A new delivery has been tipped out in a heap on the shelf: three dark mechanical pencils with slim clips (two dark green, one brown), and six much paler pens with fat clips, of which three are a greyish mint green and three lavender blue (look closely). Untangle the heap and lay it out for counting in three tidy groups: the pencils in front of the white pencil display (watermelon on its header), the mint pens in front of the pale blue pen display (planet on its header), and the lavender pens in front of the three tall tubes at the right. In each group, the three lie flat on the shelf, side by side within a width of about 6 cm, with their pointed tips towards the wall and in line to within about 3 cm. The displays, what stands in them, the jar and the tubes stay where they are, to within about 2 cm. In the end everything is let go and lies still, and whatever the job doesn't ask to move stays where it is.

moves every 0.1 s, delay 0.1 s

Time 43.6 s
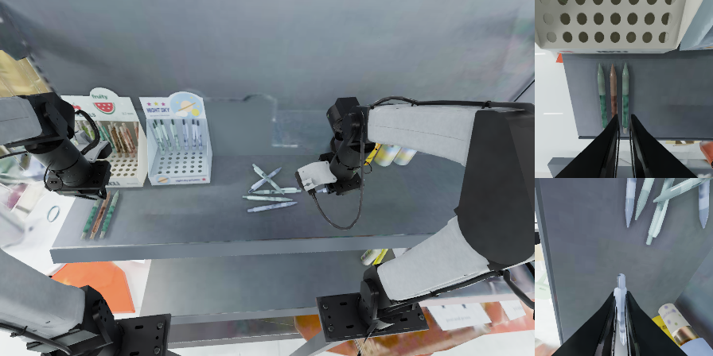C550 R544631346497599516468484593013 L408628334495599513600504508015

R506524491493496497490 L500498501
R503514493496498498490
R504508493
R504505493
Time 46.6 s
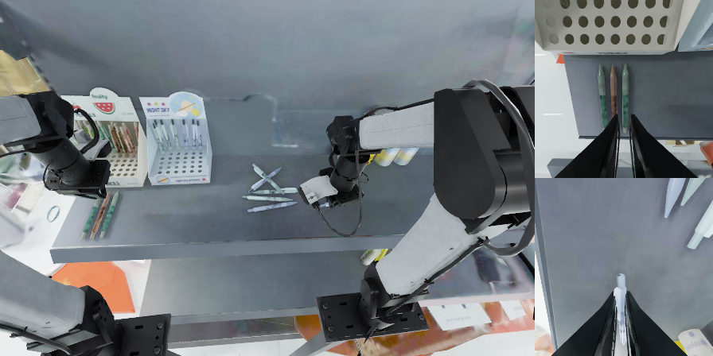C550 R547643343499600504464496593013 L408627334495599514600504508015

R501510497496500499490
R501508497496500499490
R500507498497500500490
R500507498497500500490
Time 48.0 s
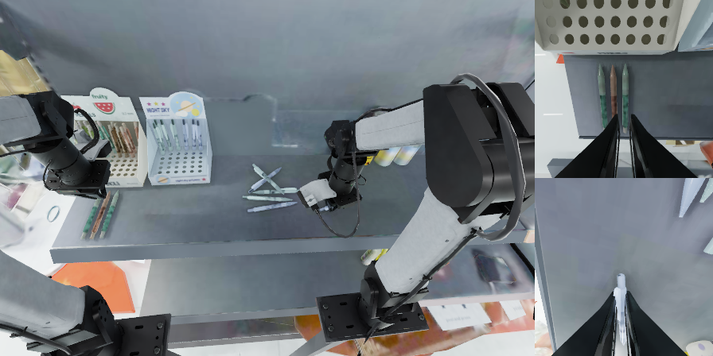C550 R548646342500600500463500593014 L408627334495599514600504508015

hold
hold
hold
hold
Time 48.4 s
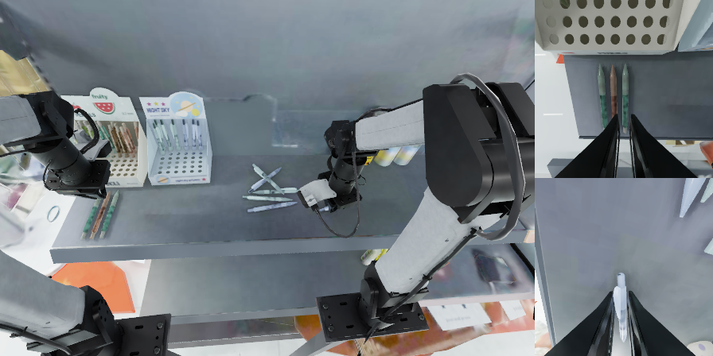C550 R548646342500600500463500593019 L408627334495599514600504508015

hold
R500491504503500501500
R499484506506500501500
R499477506508500501500 L506494507501506501513
R499471506510500501500 L512487514502512502513
R499463511512505502500 L528486516501526506507
R499457517514510502500 L544489515498538508500
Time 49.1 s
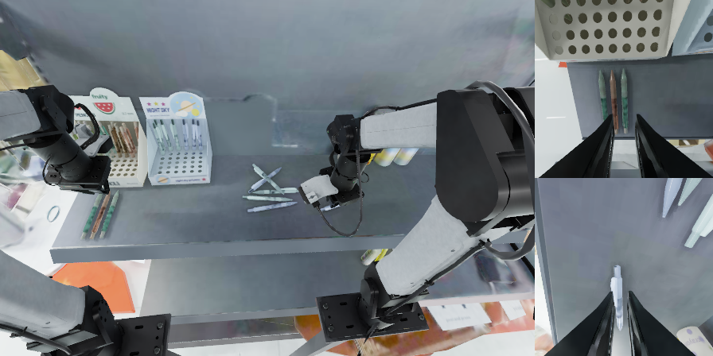C550 R547640343499600506464494593019 L409624337495599516600505502027

R502462515510525502500 L559492513496550510500
R505470510505539503500 L565492516496556511500
R512487503497556503509 L568496517497559511500
R517498502493569504509 L569502517496559511500
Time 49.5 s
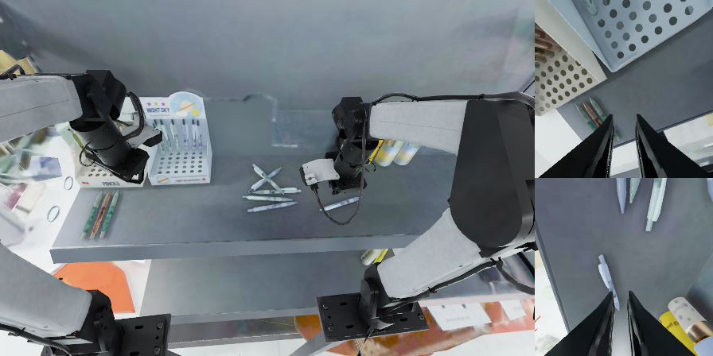C550 R547631347499599513486487598021 L431619343498598518587511451027

R515500503492576507505 L568507514495559512500
R511499502492579509500 L569508515496559512500
R508493504495579510500 L569508515497558511500
R507492505497580511500 L569510515498557511500
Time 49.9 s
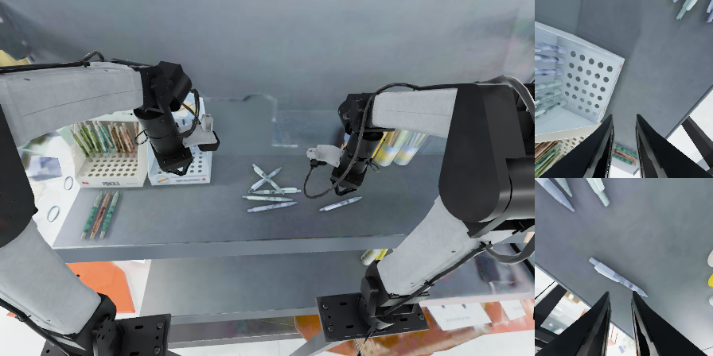C550 R552631347500600503554497584027 L456618350501598517540516410027

R506491500498580512500 L569512515498555511500
R506491495499580513500 L569513515499554511500
R505489496501579513500 L572513513499554508500
R506489496502579512500 L574513511499553507500
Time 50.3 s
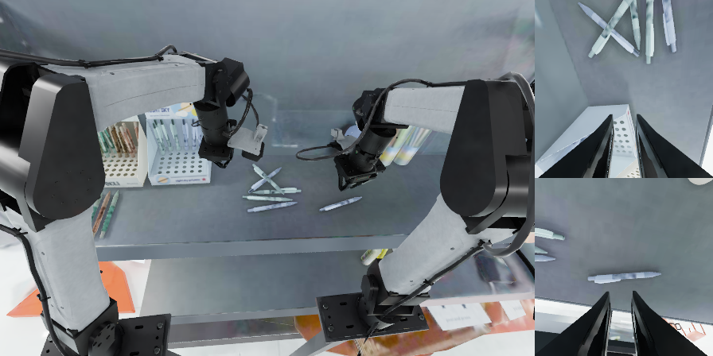C550 R555629348493600504598506521027 L481618357504598518483518403027

R509491497504579510500 L569515509499549506500
R512493498504580508500 L565518508498546506500
R509497497504575508500 L549525505497536506500
R507500498504570506500 L537531504496527505500
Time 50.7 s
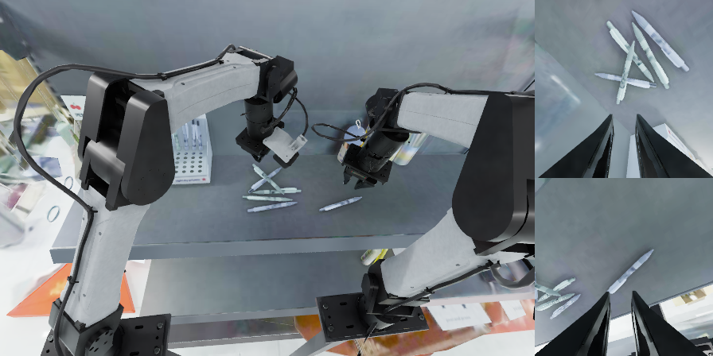C550 R557626349492599515585515449027 L503619362507598516438517423028

R507514496498556503500 L517538497494517506500
R507525495493544501500 L505542492492510506500
R506527495492528500500 L501534490493505505500
R504526493492517499500 L501527490494503504500
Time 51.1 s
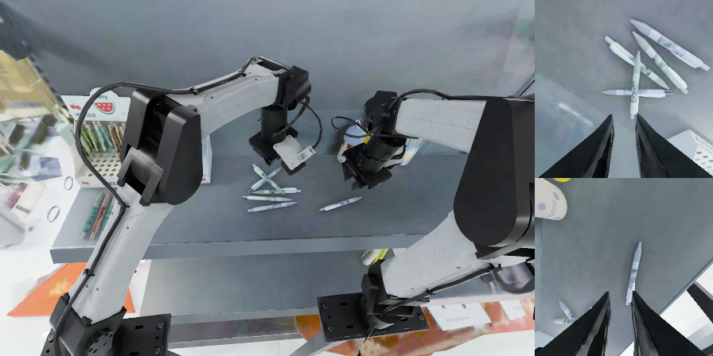C550 R559630350496598517546517413027 L509625364506599513426513434028

R503515493496509498500 L501524490494502503500
R503509494497505497500 L501523490494502503500
R503506493498503497500 L501523490494502503500
R503505494498502497500 L500523490494502503500
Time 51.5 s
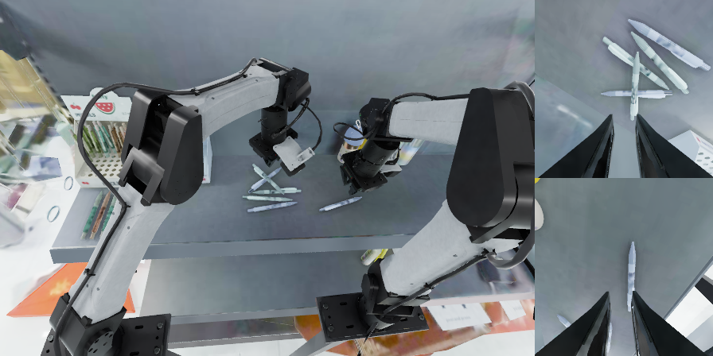C550 R559633350497599514537514408027 L509626364506599512425512435028

R503505494498501497500 L500521490495501503500
R503505494498501497500 L500515492496501502500
R502505494 L502507497
R501503496 L501501500
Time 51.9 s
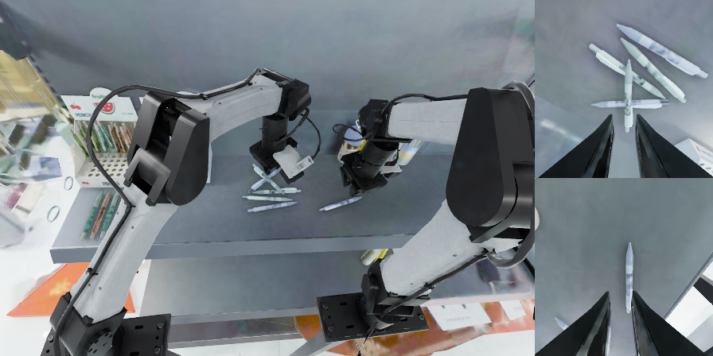C550 R559634349499599513536512408027 L508631361503600507424507436028

hold
L500498501
L500498501
L500498501
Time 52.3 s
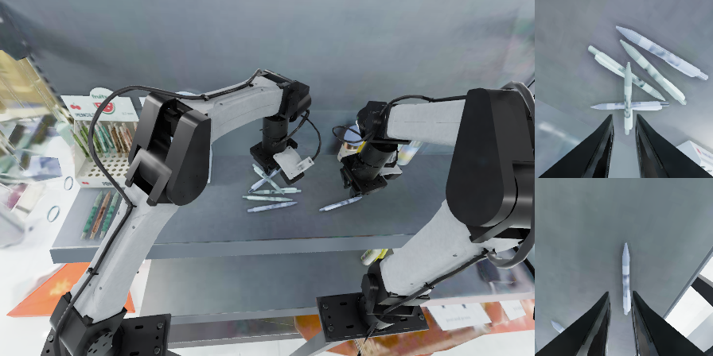C550 R560635348500599512536511407027 L509632361503600507424506436028

L500498501
L500498501
L500498501
L500498501
L500498501
R500504500499500501500 L500503501
R500508501 L500507501500500501500
R497518500495499503500 L499516499498500503500
R494525498493499505500 L498525498496500504500
R494526497492499505500 L497530497495500505500
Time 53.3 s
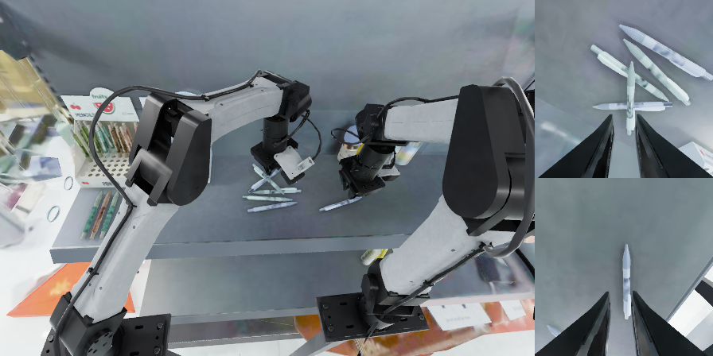C550 R560638348500600509536509407027 L509633362503600507424507436028

R495522496493499504500 L497528497495500504500
R499515497495500502500 L498518499497500503500
R501509498497500500500 L499511500
R501504499 L500506501
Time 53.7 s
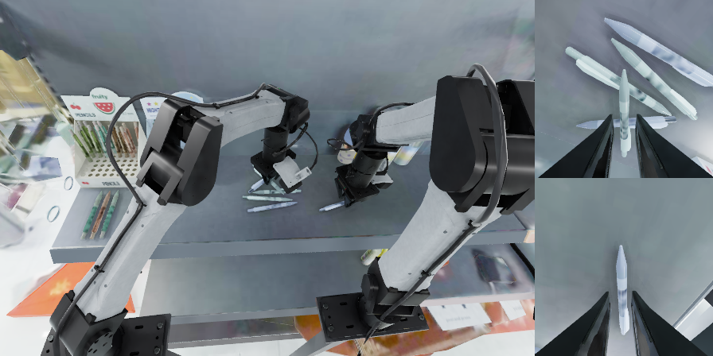C550 R559645347498600502536502407027 L508641360499600502423500436028

R501502499 L500504501
R501502500 L500503501
R501502499 L500503501
R501502499 L500504500
R501502499 L500503501
R501501500 L500503500
L500502501
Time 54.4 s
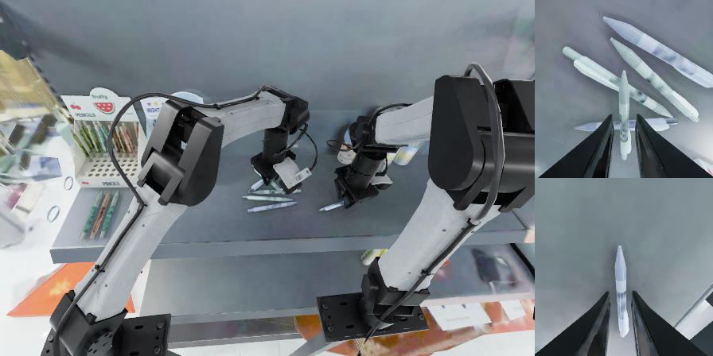C550 R559646347498600501536502407027 L508642360499600501423500436028

hold
hold
L500498501
L500498501
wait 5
R501500501500500500473 L500499501501500500473
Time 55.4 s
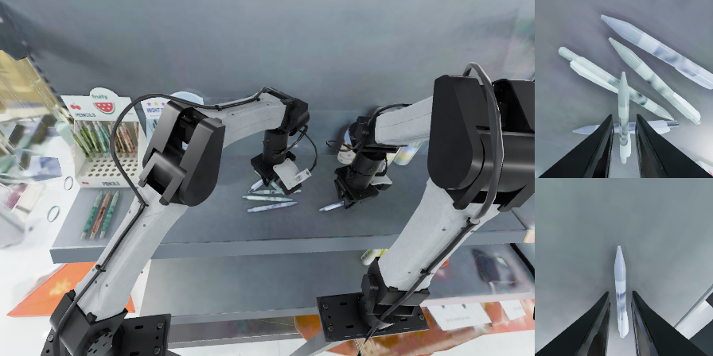C550 R559646347498600501536501407027 L508643360498600501423499436028

R500500501500500500473 L500499501501500500473
R500499501500500500492 L500499500500500500492
R500499501500500500491 L499499500500500500492
R500499501500500500491 L499499500500500500492
